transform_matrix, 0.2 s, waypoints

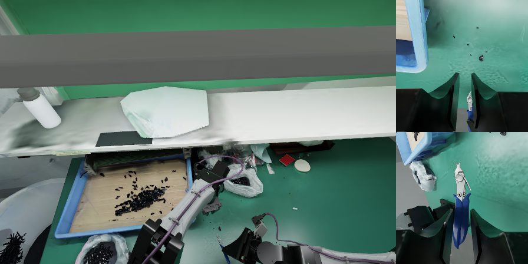R 92 -5 97, 55 64 -53, -19 -52 -83, 23. L 232 40 104, 15 1 -99, 13 -99 2, 16. Camera -29 120 866, 67 -9 -73, -14 -99 0
right matrix: 0.815 -0.194 0.546 0.092 -0.557 -0.524 0.645 -0.005 0.161 -0.829 -0.535 0.097; gripper: 0.023
left matrix: 0.980 0.132 0.152 0.232 0.132 -0.991 0.005 0.040 0.151 0.015 -0.988 0.104; gripper: 0.016

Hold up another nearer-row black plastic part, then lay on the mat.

right matrix: 0.815 -0.193 0.546 0.092 -0.556 -0.524 0.645 -0.005 0.161 -0.830 -0.534 0.097; gripper: 0.000
left matrix: 0.978 0.114 0.174 0.233 0.117 -0.993 -0.005 0.079 0.173 0.025 -0.985 0.114
